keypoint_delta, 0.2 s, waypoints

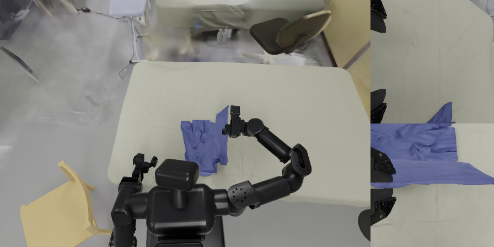R 246 1145 525, 3 95 30, 99 1 -12, 9. L -285 1325 448, 9 61 79, 99 2 -12, 82. Camera 1448, -2 89 46, 100 2 0

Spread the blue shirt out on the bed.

R529499500511500501494499503
